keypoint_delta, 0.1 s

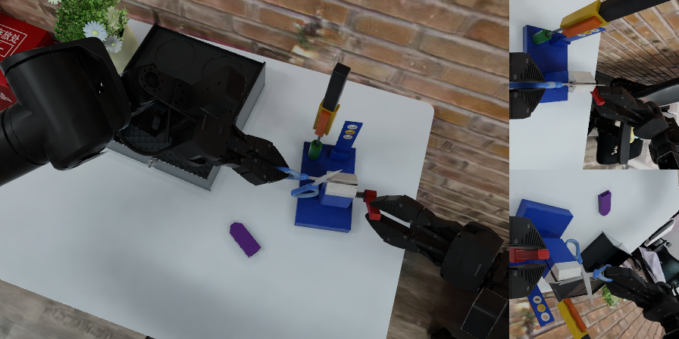R 197 658 197, -75 34 57, 15 -74 65, 19. L 35 618 250, 73 68 -11, -15 -1 -99, 7. Camera 771, 0 93 38, 100 0 0

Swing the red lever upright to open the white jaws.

R498490510493489496504510499 L500500500501500507499500493
